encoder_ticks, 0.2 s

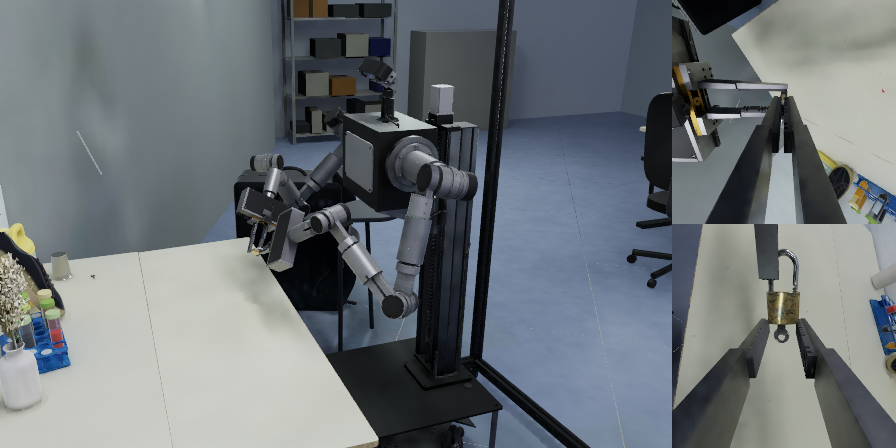R joints 135 -90 -114 -100 39 95 -55, 497 -14 143, 41 60 -69, 86 -1 51, 23. L joints -106 -81 138 -128 -32 70 132, 479 30 158, 29 -81 -51, 40 59 -70, 3. Torso joints 532. Base. Head 0 52. Camera 842 1688 854, -31 -89 -34, -94 33 0
3589,1022,752,908,2490,3124,1420,23,843,1131,3617,596,1689,2848,3554,3,532,0,0,2048,2048,2640

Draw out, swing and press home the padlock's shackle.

3586,1024,752,911,2491,3125,1420,0,843,1132,3617,594,1688,2849,3553,0,532,0,0,2048,2048,2639
